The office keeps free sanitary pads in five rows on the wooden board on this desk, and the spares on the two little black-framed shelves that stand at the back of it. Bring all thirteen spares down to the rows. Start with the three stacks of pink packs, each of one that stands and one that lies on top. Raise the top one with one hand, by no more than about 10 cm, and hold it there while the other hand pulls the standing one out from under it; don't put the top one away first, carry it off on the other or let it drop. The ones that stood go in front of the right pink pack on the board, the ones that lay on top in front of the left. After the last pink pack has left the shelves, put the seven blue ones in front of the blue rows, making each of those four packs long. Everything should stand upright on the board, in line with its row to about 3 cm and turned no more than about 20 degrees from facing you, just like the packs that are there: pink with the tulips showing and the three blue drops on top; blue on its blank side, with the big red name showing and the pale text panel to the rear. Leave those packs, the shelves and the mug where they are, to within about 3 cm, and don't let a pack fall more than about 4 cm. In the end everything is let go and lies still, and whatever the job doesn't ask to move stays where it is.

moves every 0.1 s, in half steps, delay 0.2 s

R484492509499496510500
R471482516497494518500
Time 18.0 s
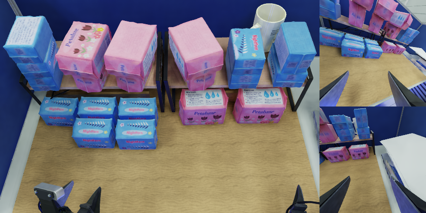C557 R584684306513522597599506485089 L444686310539522590588462471089

R450456531500492532500
R434440544500494542500
R419434559501496548500
R412430565501500552500
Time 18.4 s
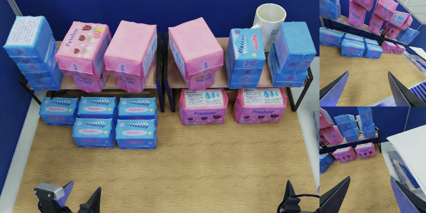C557 R575682310503528596598520491089 L444686310539522590588462471089

R402430570503504556500
R394432572503506558500
R390436572505510558500
R390436570505512556500
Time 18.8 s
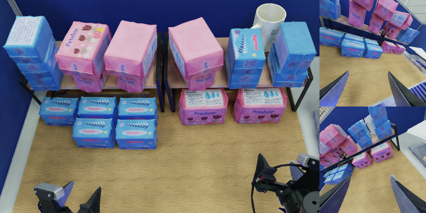C557 R556672322490531595587549493089 L444686310539522590588462471089

R388438569507514556500
R386442569507514556500
R386448565509514554500
R385448563511516553500
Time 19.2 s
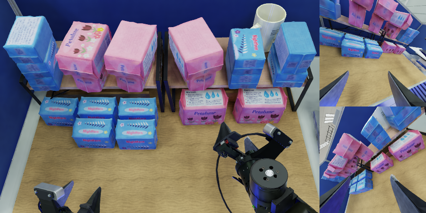C557 R536663335486527595569572490089 L444686310539522590588462471089

R383450561511516555500
R381450559511516555500
R383454557513516555500
R387456553513516555500
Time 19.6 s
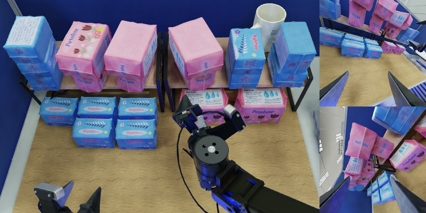C557 R509655349487516598537592489089 L444686310539522590588462471089

R408464541513512547500
R430468530512510539500
R465478516507508524500
R490488505503504510500
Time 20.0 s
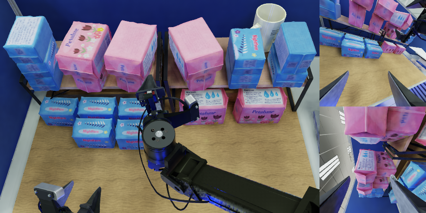C557 R488650359491505599507600495089 L444686310539522590588462471089

R504490500
R504492500
R504492500
R502492500
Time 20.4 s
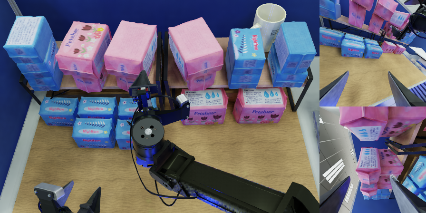C557 R485648360493503600500600497089 L444686310539522590588462471089

R502494500
R502496498
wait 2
R495494518
R490492539500498500500
R491500555 L502496506498500502500
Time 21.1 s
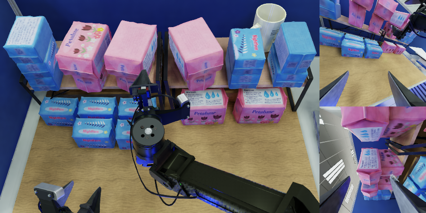C557 R485647361494503600499600497089 L444686310539522590588462471089

R491512559 L503492514498500504500
R491512553 L508470528502500508500
R489508545 L510454539507500512500
R490508533 L515446553511500513500
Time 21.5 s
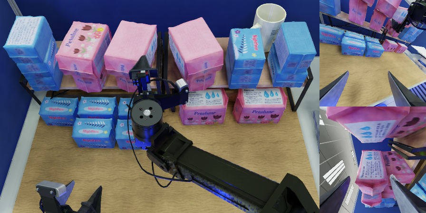C557 R485646371494502600499600498089 L444687312538526589589463473089

R494510526 L518448563511500513500
R493508518 L522448575513500515500
R495508514 L527448581515500515500
R494508506500498500460 L531448592517500515500
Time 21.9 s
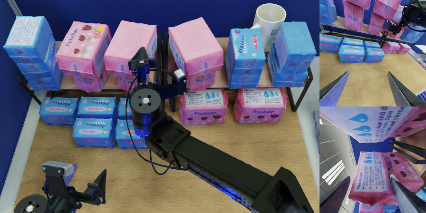C557 R484646377494503600499600497089 L447681322536529589592470473089

R494508504500498500460 L536448600519498513500
R494506502500498500460 L540450610523496513500
R494508502500498500460 L545452616525496515500
R496482502500498500460 L545456618527496514500
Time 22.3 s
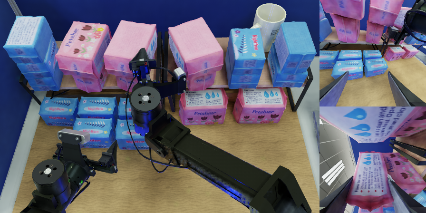C557 R484646378494503600499600497071 L453675340533528590594481472089

R496458502500498500460 L545458616527496512500
R498422500 L537464594525496511500
R500394498 L530468574523496509500
R502400496 L516476539514498505500
